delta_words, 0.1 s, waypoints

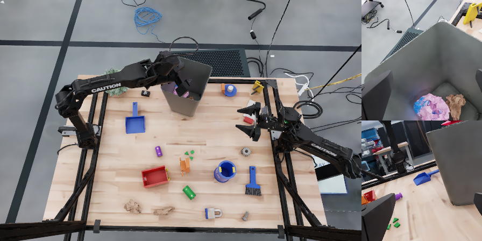R 254 859 381, -97 9 21, 22 25 94, 80. L 15 751 541, 61 58 54, 53 21 -82, 79. Camera 1031, 0 92 40, 100 0 0

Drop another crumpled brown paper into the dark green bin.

R right 0 tipaway 0 L left 1 up 25 near 1 tipaway 0 open 1
